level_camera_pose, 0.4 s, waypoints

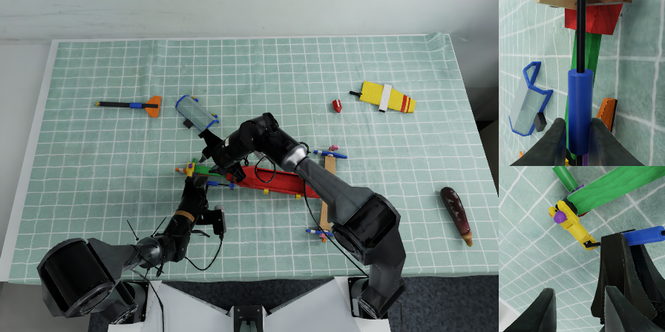R -98 770 299, -55 84 2, 63 43 -65, 27. L -122 861 278, 21 51 83, 3 85 -53, 12. Camera 928, 0 93 36, 100 0 0
R476693325445584502563543435027 L469715319521551583503585447012

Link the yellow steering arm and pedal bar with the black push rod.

R478698325450586500566538435028 L469715320521551583503585447007
